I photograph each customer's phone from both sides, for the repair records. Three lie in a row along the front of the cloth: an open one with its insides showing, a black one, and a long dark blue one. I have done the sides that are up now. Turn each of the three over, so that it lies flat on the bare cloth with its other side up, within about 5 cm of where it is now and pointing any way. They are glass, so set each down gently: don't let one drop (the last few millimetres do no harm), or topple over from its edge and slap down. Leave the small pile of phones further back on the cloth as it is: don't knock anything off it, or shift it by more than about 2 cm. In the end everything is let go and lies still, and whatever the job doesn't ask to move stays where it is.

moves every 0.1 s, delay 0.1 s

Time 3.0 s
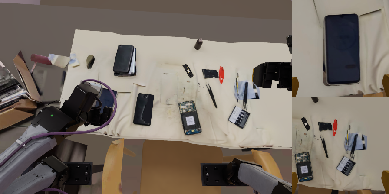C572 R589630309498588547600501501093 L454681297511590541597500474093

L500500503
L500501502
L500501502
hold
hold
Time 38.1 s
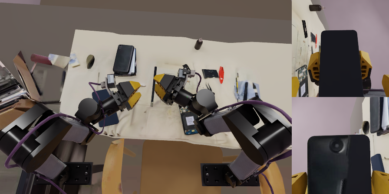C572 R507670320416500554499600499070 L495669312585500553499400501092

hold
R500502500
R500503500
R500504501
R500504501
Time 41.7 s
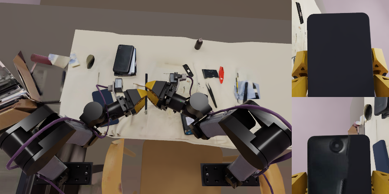C572 R500670313411500545499600498070 L501669305590500545499400501071

L499500500500500500485
L499500500500500500485
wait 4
R501500501500500500524
R501500501500500500524
R501500500500500500517
R500502500
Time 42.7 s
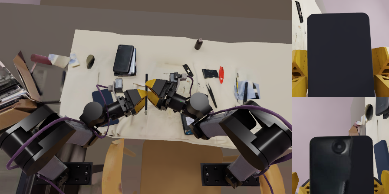C572 R500669313411500546499600498092 L502669305590500544499400501071

R500503500
R501503500
R512502510499504500500 L497500499501499505490
R523502520499507500500 L494500497501500511490
R526502522500508500500 L493498497502500512490
R532502511500505497500 L493496495503500515490
R534502498500500495500 L493505493502500519490
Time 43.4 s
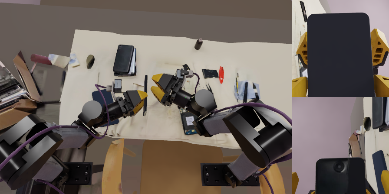C572 R506669319415500553499600498092 L500668303590506543507400500071

R532503491500498494500 L494510494501500520490
R527507485499495486500 L495514497502500522490
R520514480497492479500 L498518499502499525490
R520518476495491473500 L500517501503499527490
R522525475493491469500 L501512502505499528490
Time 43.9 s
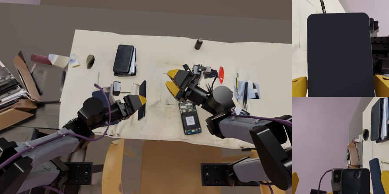C572 R519662320418503557507600505092 L498673300587529541531405501071

R522535473489491467500 L500512504506499528490
R521536474488491467500 L498513504506499529490
R521532473489491467500 L497514504506499529490
R522529470489491468500 L496513504506499529490
R523526468490491468500 L495513505506499529490
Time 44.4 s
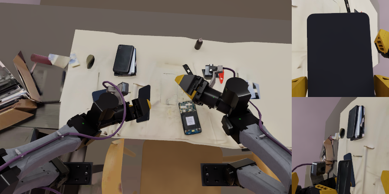C572 R529663315422531555540591506092 L499679299574554540560420497071

R525524468491492468500 L494515506506498530490
R525523468491493468500 L493518505506498531490
R526522467492494468500 L492518505506498531490
R527520466492495468500 L492517506506498531490
R527518466493495468500 L491515507506498531490
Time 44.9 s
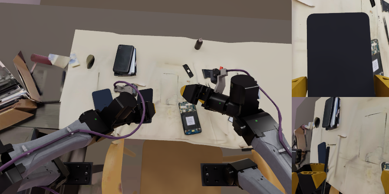C572 R539666306437559550571570507092 L499687298551576541585447493071

R526516465493495468500 L491514507506498531490
R524515464493494468500 L489513506506498532490
R524515464493495468500 L488513505506498532490
R525515464493495468500 L487513505506499532490
R525516466494496469500 L485516504506499528490
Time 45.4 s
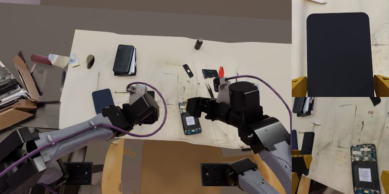C572 R545667298456576548589545511092 L500692299527587542596474491071

R524515469494497471500 L485517504505498523490
R522514474495498475500 L485515504505498519490
R519513480495499478500 L488511505505498514490
R517512485496499482500 L492507506505498509490
R514513487495499484500 L494504506505498507490
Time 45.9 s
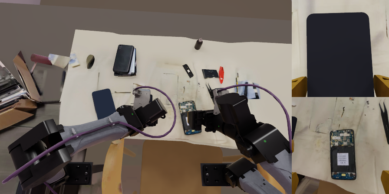C572 R550671290476585547597519514092 L497700298510590542599494490071

R513513488495500486500 L495505505504499506490
R511513488495500488500 L496505505504499505490
R511515490494500488500 L496506505504499505490
R510518492493500487500 L496507505504499504490
R510519492493500488500 L495507504504499505490
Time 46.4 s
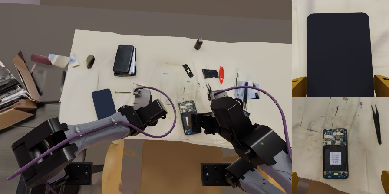C572 R551671290484586549598509516092 L497702299509590542599495490071

R509516491493501490500 L494506504504499505490
R509514491494501493500 L493505503504499506490
R508512490494501494500 L492504503504499506490
R508513490494501494500 L492504503504499506490
R508513490493500494500 L492504503503499506490
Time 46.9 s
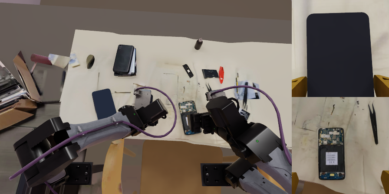C572 R552673290488587549599504516092 L498703299509590543599495490071

R507512490493500495500 L492504502503499505490
R506511491494500496500 L494502501502499504490
R504507494497500497500 L495500500
R502503497 L497500500
L497501499
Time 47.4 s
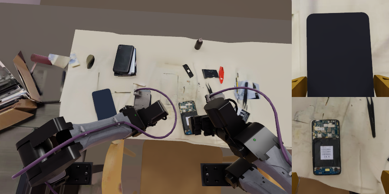C572 R554676288493589544599500516092 L496703300505589546600499491071

L498501499
L498501498
L498501498
hold
hold
hold
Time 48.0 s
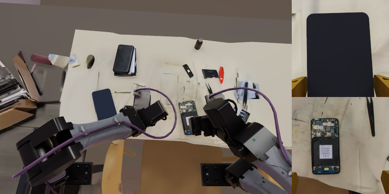C572 R554676287493590544599500516092 L496704300504589546600500491071

hold
hold
L501499500500500499523
L501499500500500499523
L501500500500500499517
hold
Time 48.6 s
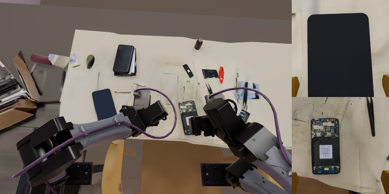C572 R554676287493590544599500516092 L496704300504589546600500491092

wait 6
R494497497 L504485502502500496500
R487494494 L507470503504500491500
R486493493 L508464504505500490500
R489498498 L510453504506500487500
R491503502500504501500 L509451504506500486500
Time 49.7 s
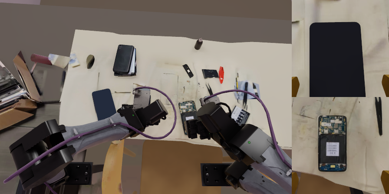C572 R550676285492590543598500519092 L497698301509587549599495491092

R491507504500503501500 L507452503506500487500
R491508506 L496453502502499486500
R493509509502502502500 L485456501498498486500
R496509507 L483468500496499490500
R498509505 L472477500493498490500
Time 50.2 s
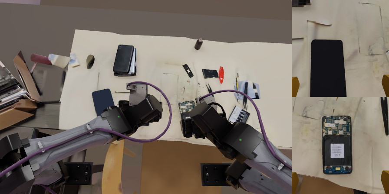C572 R547678286493590543599500517092 L498681302523581554597479491092

R500508505 L468486498491499491500
R500507504 L464488497491499491500
R501507503 L477487497494501492500
R501505502 L484489496495503492500
R501505502 L486493496495503493500
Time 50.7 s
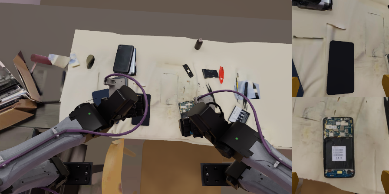C572 R546680287492590543599501516092 L486675302528581551595468498092

R502505501 L483494497495503494500
R502505501 L486492497496503494500
R502504501 L490492497497503494500
R501501501 L492493496498503495500
L492494497498503495500
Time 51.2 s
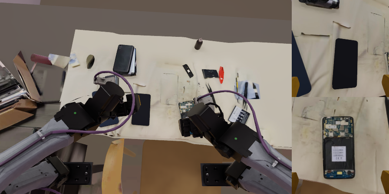C572 R546681287492590544599501516092 L480674302532582547593463501092

L492493497498503495500
L492492498498503495500
L494493498499503496500
L497494497499503497500
L499495497500503497500
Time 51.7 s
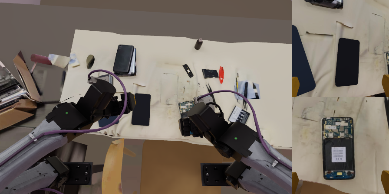C572 R546681287492590544599501516092 L477673302534582546592460502092

L500495498500503497500
L500495498500503497500
L500494499501503497500
L500495499501502498500
L501497499
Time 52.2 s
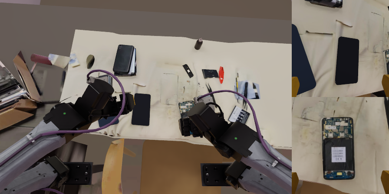C572 R546681287492590544599501516092 L476672301537581545591458501092

hold
hold
hold
hold
R498512507
R495524513
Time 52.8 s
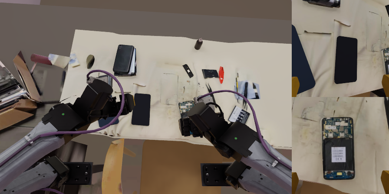C572 R546681287493590544599501516092 L476672301538581545591458500092

R493535519
R490533522502498502500
R487526524504497504500
R486513520505496505500
R485510517505496506500
